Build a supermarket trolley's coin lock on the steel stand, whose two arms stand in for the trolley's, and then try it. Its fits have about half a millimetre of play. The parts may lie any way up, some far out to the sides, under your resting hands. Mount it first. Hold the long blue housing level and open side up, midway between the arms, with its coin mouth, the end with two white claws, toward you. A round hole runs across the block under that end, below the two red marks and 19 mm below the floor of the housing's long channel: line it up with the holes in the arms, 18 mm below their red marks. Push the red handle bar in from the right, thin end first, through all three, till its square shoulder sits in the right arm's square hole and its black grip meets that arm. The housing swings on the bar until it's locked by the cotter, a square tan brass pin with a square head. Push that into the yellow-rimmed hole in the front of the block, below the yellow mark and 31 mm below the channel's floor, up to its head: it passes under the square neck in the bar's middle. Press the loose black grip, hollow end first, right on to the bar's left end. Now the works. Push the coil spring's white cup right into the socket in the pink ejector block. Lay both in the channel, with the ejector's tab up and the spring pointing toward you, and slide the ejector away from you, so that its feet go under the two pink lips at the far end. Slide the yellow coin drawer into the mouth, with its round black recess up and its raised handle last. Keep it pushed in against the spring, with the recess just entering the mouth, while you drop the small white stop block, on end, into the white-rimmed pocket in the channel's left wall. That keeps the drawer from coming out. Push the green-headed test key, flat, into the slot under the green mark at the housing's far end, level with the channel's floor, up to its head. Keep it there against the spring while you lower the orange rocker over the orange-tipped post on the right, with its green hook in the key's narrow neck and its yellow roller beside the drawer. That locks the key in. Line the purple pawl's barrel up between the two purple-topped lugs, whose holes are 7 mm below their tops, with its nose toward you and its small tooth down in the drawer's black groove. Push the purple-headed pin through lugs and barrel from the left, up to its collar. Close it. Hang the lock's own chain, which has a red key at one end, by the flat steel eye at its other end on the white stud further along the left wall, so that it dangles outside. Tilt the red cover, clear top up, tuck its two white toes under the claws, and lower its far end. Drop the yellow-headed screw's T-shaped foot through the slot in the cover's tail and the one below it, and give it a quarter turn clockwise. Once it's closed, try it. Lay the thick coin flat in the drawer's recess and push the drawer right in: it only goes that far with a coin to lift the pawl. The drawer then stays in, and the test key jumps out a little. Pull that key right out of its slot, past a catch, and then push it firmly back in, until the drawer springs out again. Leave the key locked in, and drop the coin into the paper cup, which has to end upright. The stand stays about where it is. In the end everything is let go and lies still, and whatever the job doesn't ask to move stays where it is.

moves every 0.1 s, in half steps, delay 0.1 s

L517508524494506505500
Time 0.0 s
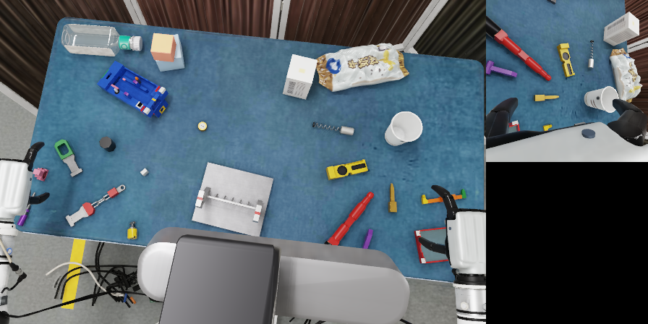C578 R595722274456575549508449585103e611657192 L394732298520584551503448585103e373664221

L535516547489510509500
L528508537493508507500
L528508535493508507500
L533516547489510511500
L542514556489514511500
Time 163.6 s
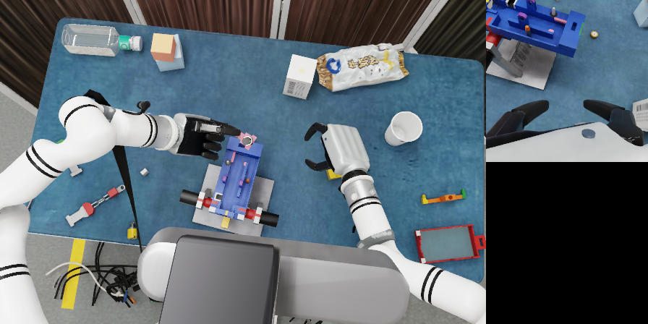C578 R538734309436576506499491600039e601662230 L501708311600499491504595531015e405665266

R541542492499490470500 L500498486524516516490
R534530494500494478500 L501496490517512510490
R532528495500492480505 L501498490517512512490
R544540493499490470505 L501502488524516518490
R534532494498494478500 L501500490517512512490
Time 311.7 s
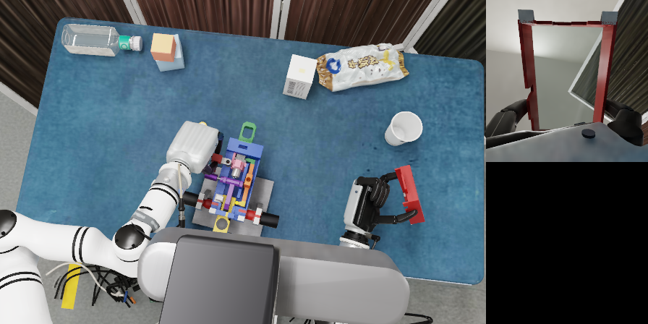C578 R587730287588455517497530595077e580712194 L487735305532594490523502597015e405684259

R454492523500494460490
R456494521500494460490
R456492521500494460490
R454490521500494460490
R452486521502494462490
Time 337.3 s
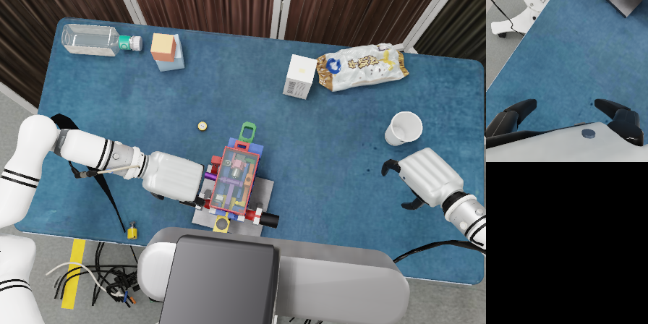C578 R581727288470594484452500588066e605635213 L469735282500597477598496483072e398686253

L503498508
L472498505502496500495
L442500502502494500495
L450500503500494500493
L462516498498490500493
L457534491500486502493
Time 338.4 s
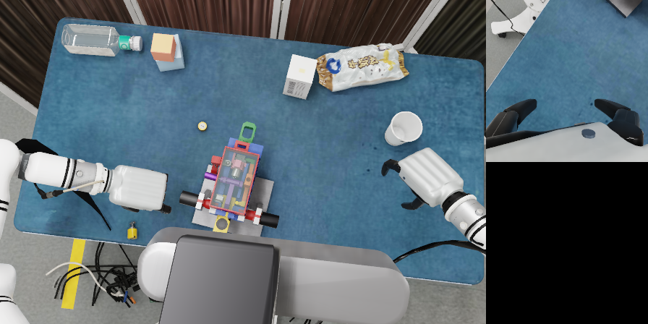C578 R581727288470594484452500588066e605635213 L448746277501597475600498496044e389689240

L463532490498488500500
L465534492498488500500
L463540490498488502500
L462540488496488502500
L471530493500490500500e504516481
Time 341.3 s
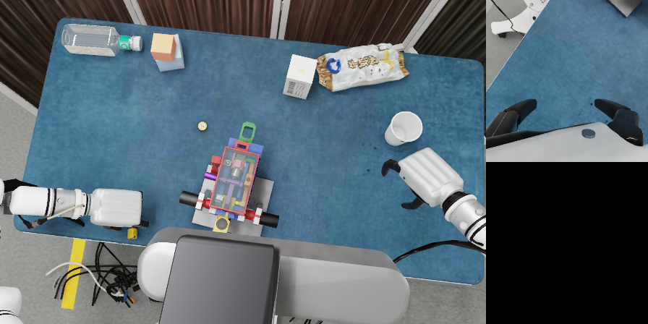C578 R581727288470594484452500588066e605635213 L435765270502596472600500508041e390696231

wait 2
L500510498
L499520494
L501522492
L501518492
L502510496
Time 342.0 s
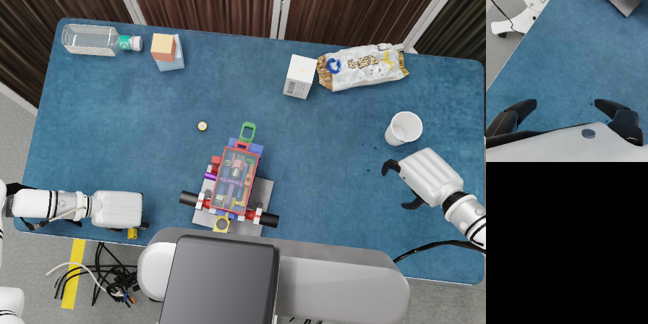C578 R581727288470594484452500588066e605635213 L435769269502596473600500509041e391697231

L502510496
L502514496
L501516494
L502512496
L502506498
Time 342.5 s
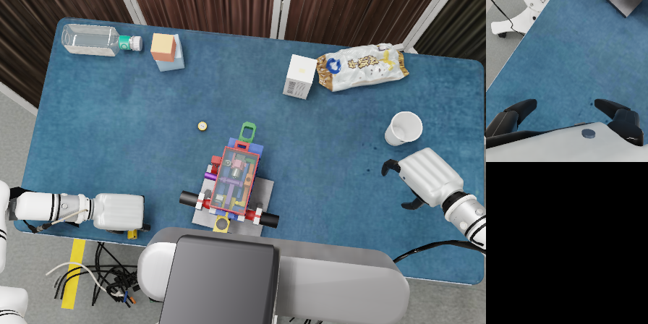C578 R581727288470594484452500588066e605635213 L435772268502596473600500509041e392698231

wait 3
L500500498
L499502494
L499502494
hold
L500498500500500500462
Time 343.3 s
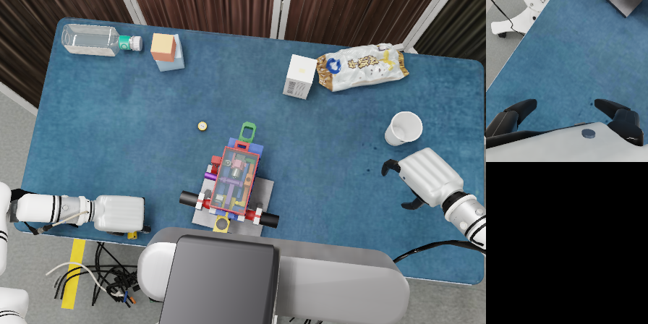C578 R581727288470594484452500588066e605635213 L435772267502596472600500509041e392698231

L500498500500500500462
L500500500500500500484
L498500500500500500484
L498500500500500500484
L500480500
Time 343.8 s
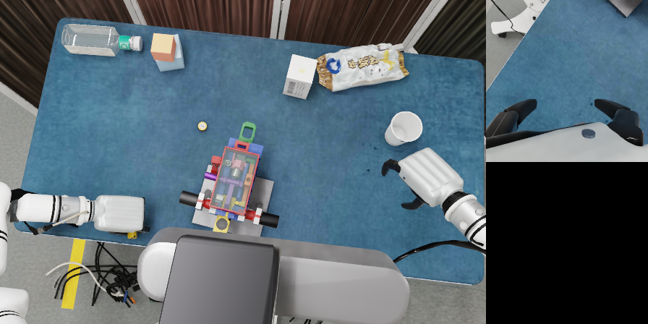C578 R581727288470594484452500588066e605635213 L435772267502596472600500509020e391698230

L500460500
L498440502
L498428502
L496454502
L496486502
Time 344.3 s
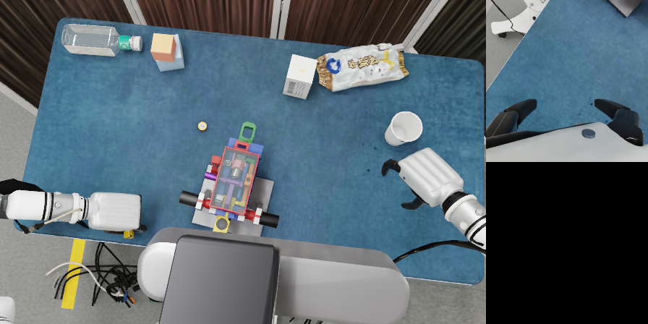C578 R581727288470594484452500588065e605635213 L435760267502596472600500509020e387696227

hold
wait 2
R475500513509500505500 L515474506499494494490
R451502527517500510500 L530450515497488488490
R450502523515500512500 L530452517501490490490
R450500521515502510500 L532458519501490490490
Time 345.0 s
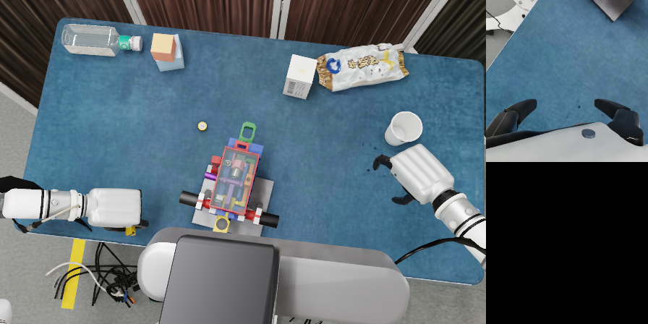C578 R574727292466594492452490587065e607641212 L440753269509595471599495514020e387695225

R442498524519502512500 L540452520497486486490
R430496524520500516500 L547446525498484484490
R453496515513500511500 L532464519501488488490
R451492511513500511491 L536474518499488486490
R439490513519500512491 L547476523496484484490
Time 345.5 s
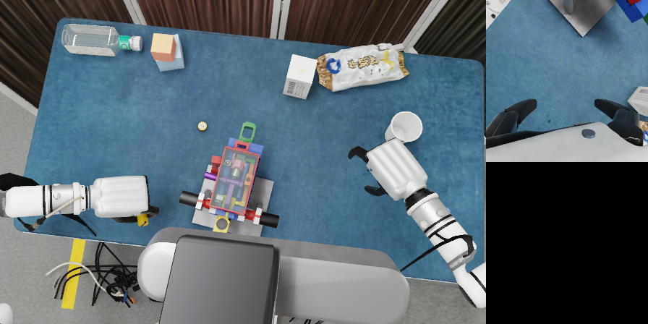C578 R562727297459591506453474584063e609651210 L448743274521593471596486525020e387697223

R425488512520500516500 L555474528496482482490
R452490507513500511500 L534484516499488488490
R454484503513500511494e500548482 L534488516499488488490e525528487
R444478500519500510494 L547488521496482484490e531534485
R429474498522500514500 L555486526498480480490
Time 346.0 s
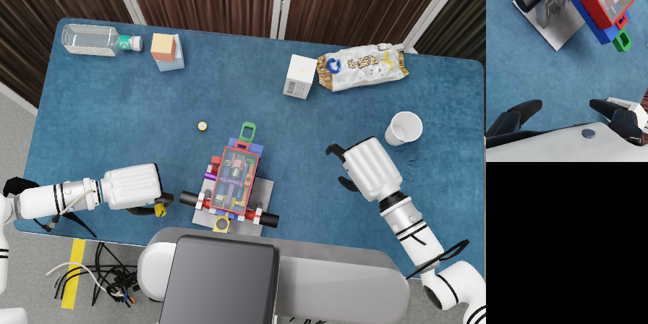C578 R548724299452586519455457579052e609665207 L458739279537589471589475538020e392702220

R454482499513500511500 L534492516499488488490
R457476495511500511495 L536484516497488488490
R449468491519500510495 L547474521496484484490
R436462487522500514500 L555470524496482482490
R459474490513500511500 L536480516497488488490
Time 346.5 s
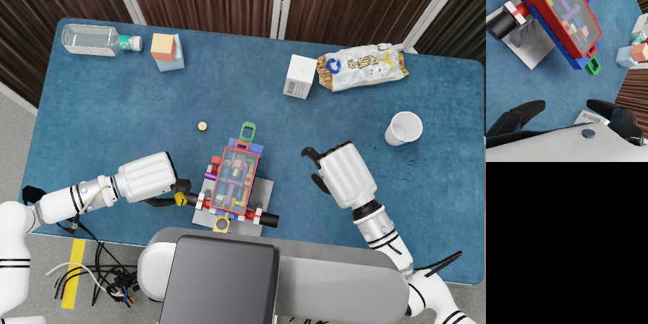C578 R532717297445576534460440569046e607679204 L471734285553581475578465552020e398708216

R462470486513500511494 L534478518499488488490e505504489
R456462481517500510494 L545470523496484484490e507506487
R445454476520498514500 L553462523496482482490
R464470486513500509500 L536474514497488488490
R454466483515500510500 L549466523496484484490
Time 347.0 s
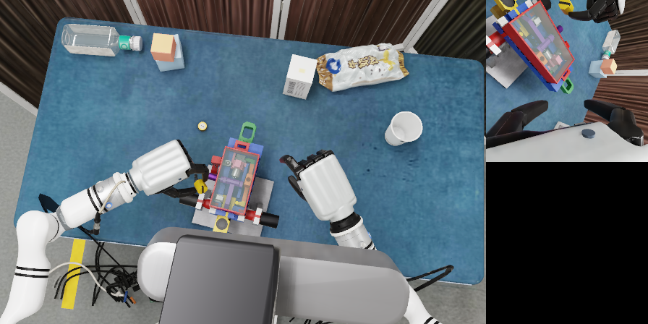C578 R523709293439567543464429561040e602688202 L480727289564574480567458561020e402711213

R433450475524500514500 L570452535495474476490e529516485
R436474489517498510500e456560501 L572448533495476476490e525514489
R461508510505498506500e465542508 L553462524494482481490
R478522520 L540472520499486486490
R479514514 L534476514499488488490e506504501
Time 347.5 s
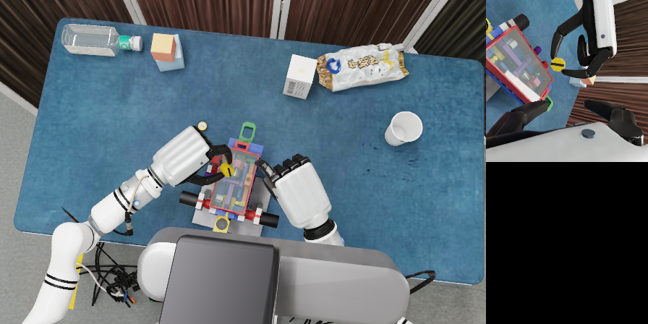C578 R510705293435557549469420552040e595699203 L495717297579561491546451574020e408714211

R487508507 L519484508497492494490e489494507
R496504502 L515488504495496494490
L515488508499494494490
L517486506499494494490
L515488504500496496490e493496509
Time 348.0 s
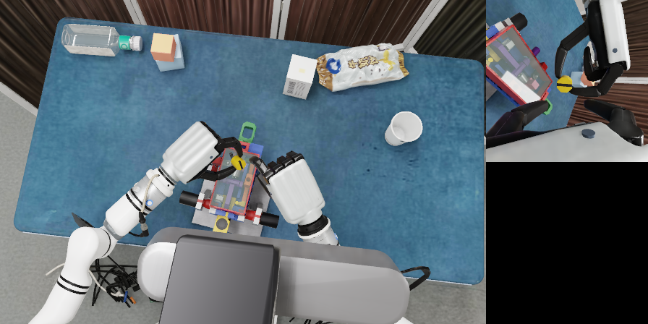C578 R509706293435557549469420552040e593701204 L500714299583556495539450577020e410715211

L513490507500496496490e489496513
L513490505497496494490
L513490505497496494490
L512490503
L508494501
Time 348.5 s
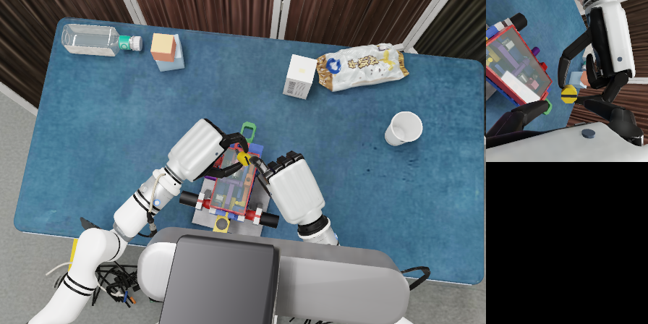C578 R509706293435557549469420552040e593701204 L502712300584554497535450579020e410715212

L504496500
hold
hold
R493506509500502504500
R488510515
R488512515500500504500
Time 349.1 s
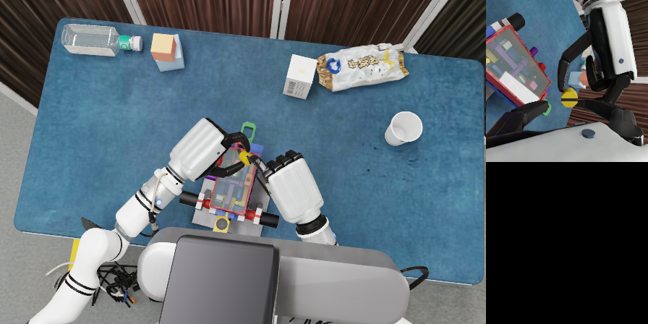C578 R507707295434556550471420552040e591703205 L503712300584554497535449579020e410715213

R492508515
R495506511
R495504509
R493504509500502502500
R491506509
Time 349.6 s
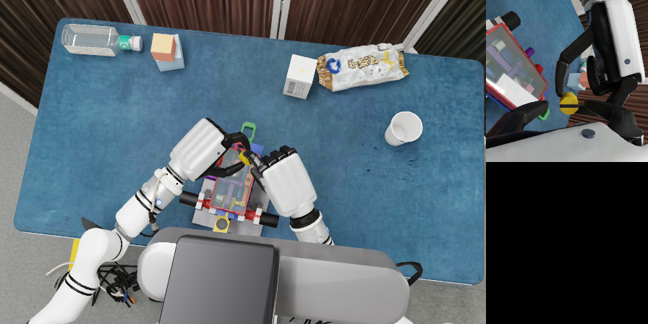C578 R505709297433555550472419551040e588705208 L503712300584554497535449579020e410715213

R493508509
R496504504500500500462
R500500502500500500462
R500500500500500500484
R500500500500500500484
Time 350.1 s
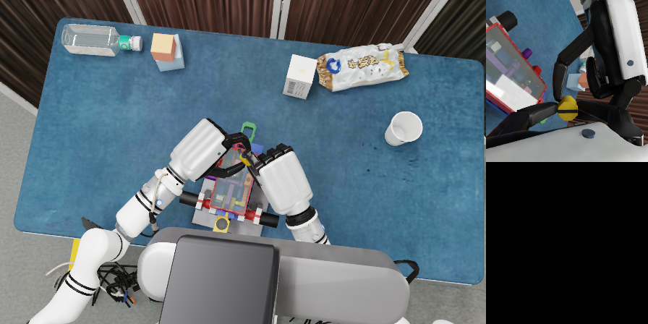C578 R504710298433555550472419552020e587706209 L503712300584554497535449579020e411715213

R500500500500500500484
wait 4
L498500502500498498525
L498500502500500498525
L498500500500500500516
L504502496500502500505
L503502494
L504502496
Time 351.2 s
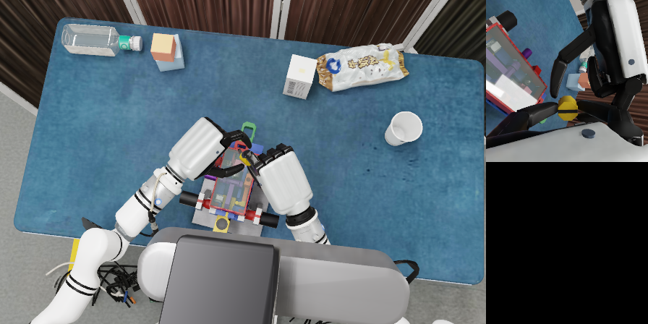C578 R504710298433555550472419551020e587706209 L503711301585553498534449579034e411715212

L504502496
L496488496
L488474497
L481464496
L481464496
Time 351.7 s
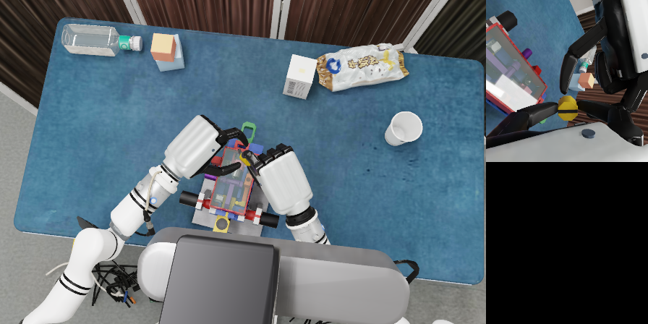C578 R504710298433555550472419552020e587706209 L500707301585552497533449579034e407714214

L482496520503502512500
L485528544504504518500
L488530541501504514500
R501502512497496494490e514482523 L488528539501504514500
R501504524495492488490e522468536 L487534546502506520500
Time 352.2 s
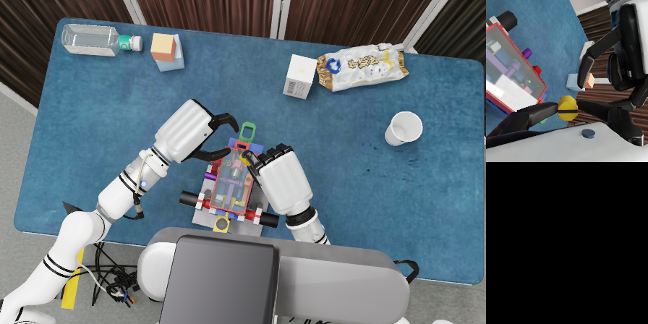C578 R504711299433556549471420552019e587704210 L496709310579561497540451578034e400708225

R501504528495490487490 L482540556502506522500
R502502518495494492490 L489524533501504514500
R502502522495492488490 L489526531501504514500
R501504530492488485490 L484538542502506520500
R502504538492486481490 L477544553503506524500
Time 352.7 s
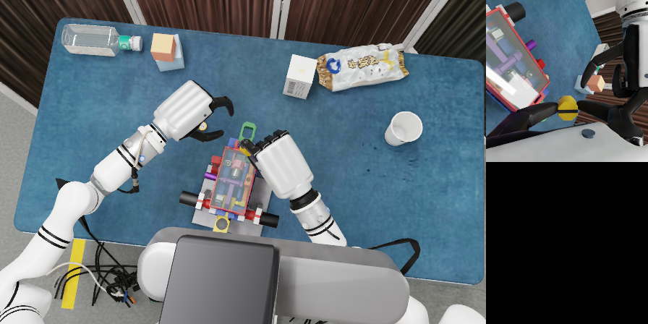C578 R504712304435565540460426554019e591698218 L492716321570571496549456576034e400703235

R503504524497492486490 L487526530502504516500
R503502524497490486490 L487530528502504516500
R501508528490486483490 L482546536505508524500e518488534
R503506532492486479490 L478546541503506526500
R501508530492484479490 L481550532503506528500
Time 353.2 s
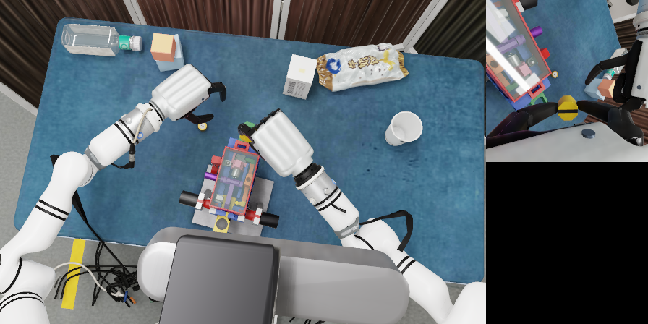C578 R504714312441577526443438554019e594683230 L486727333554584496559465573034e402698245

R501510530491482475490 L479558528505508532500
R502508522494488479490 L484546518503508524500
R500508518494486479490 L485548508501506526500
R498512514487482475490 L481562506504508534500
R501504514496488480490 L484548504503506524500e513498511
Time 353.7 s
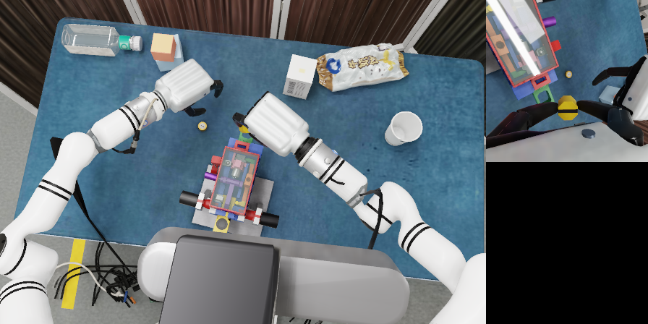C578 R503716317453588508426456550019e591667241 L482740338531595497570479568034e405694252

R501506508496486480490 L485548496503506524500e509502505
R498512500487482477490 L483562488505508532500
R499502506496486482490 L489550487503506524500
R500506500496486482490 L487546487502506522500
R499510492492482479490 L482558484503506528500
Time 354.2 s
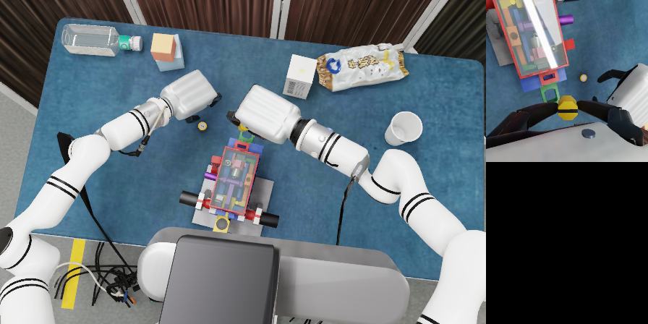C578 R503719317467594496415472544019e582653249 L478751337512599499575492565035e407694254

R495502494496484482490 L486554483503506524500
R497506492494486481490 L491550491503506514500e517522492
R497508486492484479490 L495550494501502506500
R497504488494484483490 L501550488
R499512488494486483490 L501526492
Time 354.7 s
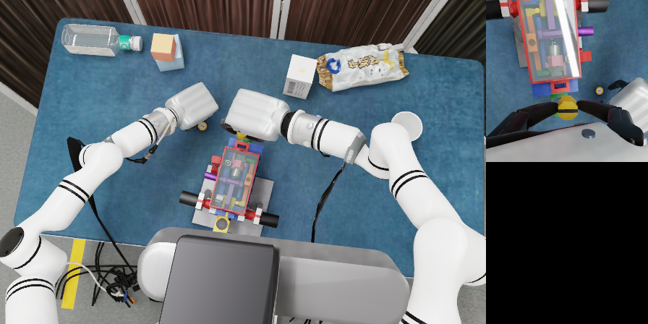C578 R501720314482597486407488534019e573646253 L476763335500600501578499563035e409696253

R496518484492486483490 L501510494
R495512487495488487490 L500504496
R498512496499494494490 L502504496
R498514500 L501504494
R500516498 L501504494
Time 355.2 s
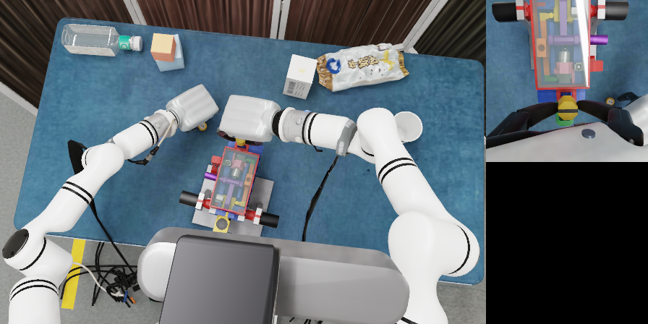C578 R501724312494598480404499527019e566645256 L476765335501600501577499563035e411697253

R502514500 L500504496
R500514502 L498504496
R500514502 L500504496
R500508500 L500504496
L500504496
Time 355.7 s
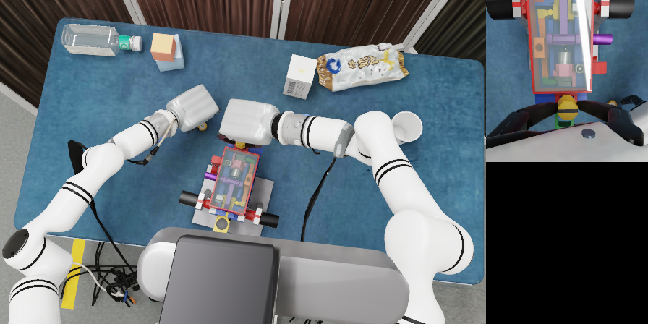C578 R501728311494598480404499526019e566647256 L476765335500600501577499563035e411697253

L502504496
L501504494
L501504494
L500504496
L500504496
L500504496
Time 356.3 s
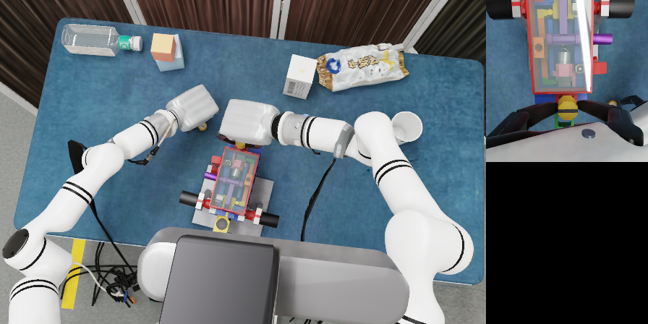C578 R501728311494598480404499526019e566648256 L476765335501600501577499563035e411697253

L502504496
L502504496
L499504494
L499504494
L500504496
L500504496
L500504496
R500502502498500502504 L499522494
R502504502 L499536494500504502500
R502506500496500502500 L503530490
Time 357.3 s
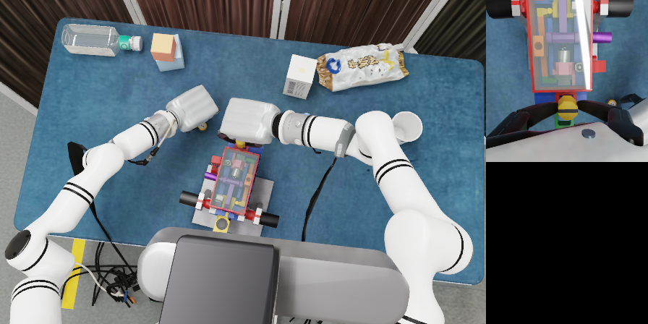C578 R501728312493598480404498527019e566648256 L475767335499600502578499563035e412698252

R500506498496500504500 L507522491
R502508498 L504524496
R500506498 L503520494
R498506498 L505508493
R498508498 L504504496
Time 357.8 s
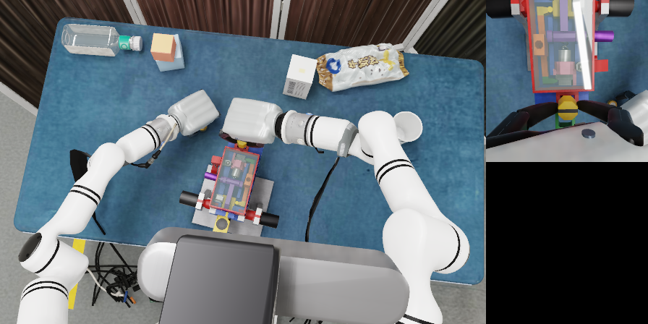C578 R501729312491597479404497527019e566651257 L476772335500600501578499563035e416701251

R498510498 L502502496
R498510498 L501502494
R502506496 L501502494
R506502495 L500504496e493490507
R504500498 L500504498e493490509
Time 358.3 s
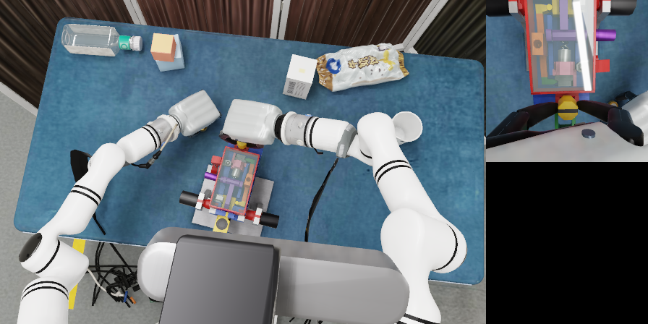C578 R502731312491597478404497527019e566652257 L476772334500600501578499562035e416701252

L498502498
R500506498 L498502496
R498512496 L500502496
R498510498 L500504496
R500504498 L498504498
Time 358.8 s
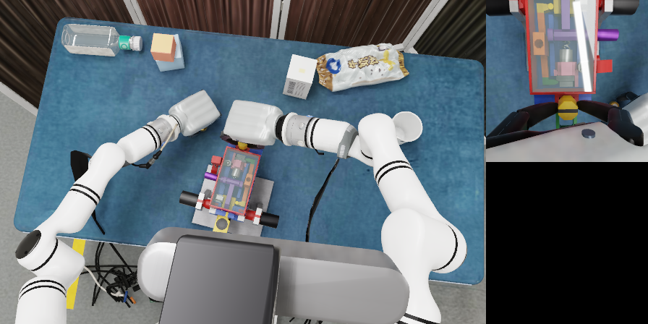C578 R502732312491597479404497527019e566653257 L476772334500600501578499562035e415700252

L500502496
L502502496
L500502496
L500504496
L502502496
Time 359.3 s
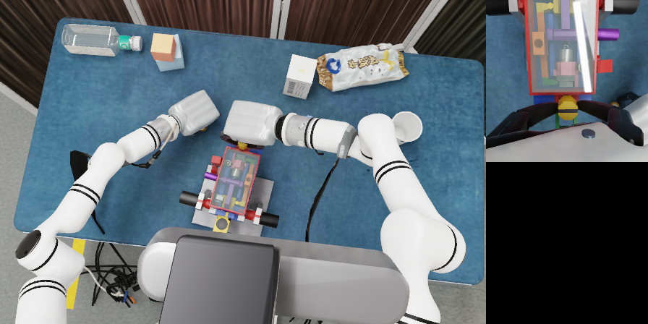C578 R502732312491597479404497527019e566653257 L476772335500600501578499563035e415700252

L500502496
L500502496
L500504496
L500504496
L500504496
L500502496
L502502496
L500502496
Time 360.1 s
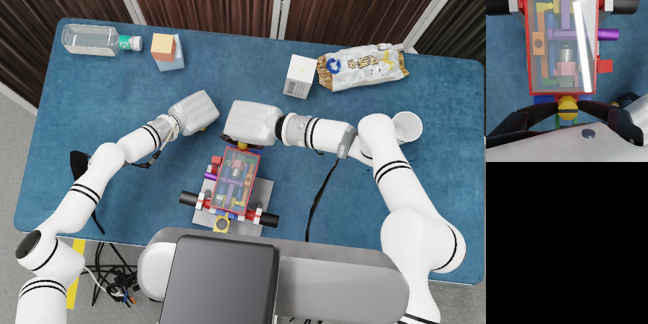C578 R502732312491597479404497527019e566653257 L476772335500600501578499563035e415700252

L500502496
L500504496
R500504498498500500490 L499504494
R500506498 L501506494
R498510498 L501506494
R498510498 L501504494
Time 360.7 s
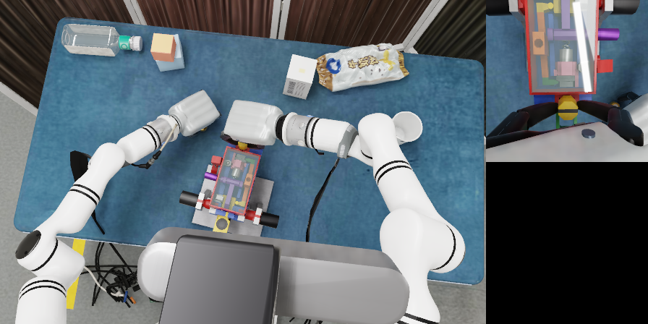C578 R502733312491597478404497527019e566654257 L476772334500600501578499562035e415700252

R500508498 L502502496498502502462
R500504498 L500504496498502502462
L498502498500502502482
L498502496500500500482
L500502496500500500482
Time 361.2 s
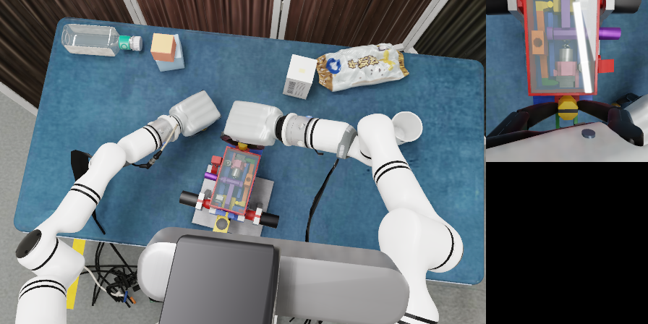C578 R502733312491597478404497527019e566654257 L476772334500600501578500563023e414699253

L500484496
L502468496
L496474500
L494482501
L496482496
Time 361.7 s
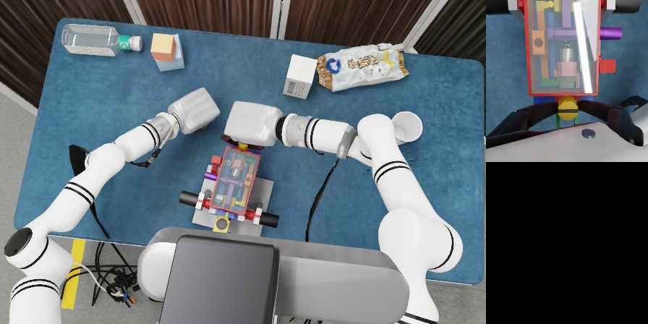C578 R502734312491597478404497527019e566655257 L477767334501600500578499563023e411696253

L496480498
L496484498
L496488498
L498488498
L498488496
